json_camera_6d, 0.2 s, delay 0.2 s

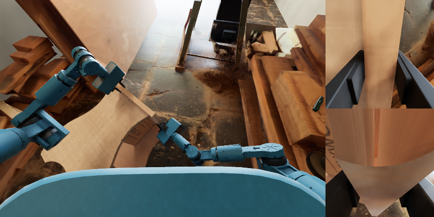R -16 90 866, -51 -37 78, 65 -75 7, 29. L -236 -114 794, 22 28 93, 60 -79 9, 28. Base. Camera 1262, -1 -59 -81
{"right": {"position": [-0.016, 0.090, 0.866], "rotation": [-0.558, -0.545, -0.626, 0.653, -0.754, 0.073], "gripper": 0.029}, "left": {"position": [-0.236, -0.114, 0.794], "rotation": [-0.765, -0.542, 0.347, 0.603, -0.792, 0.094], "gripper": 0.028}, "base": [0.000, 0.000, 0.000]}

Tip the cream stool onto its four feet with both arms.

{"right": {"position": [-0.022, 0.090, 0.856], "rotation": [-0.573, -0.524, -0.630, 0.640, -0.766, 0.055], "gripper": 0.017}, "left": {"position": [-0.243, -0.111, 0.785], "rotation": [-0.769, -0.540, 0.341, 0.596, -0.799, 0.080], "gripper": 0.017}, "base": [0.000, 0.000, 0.001]}
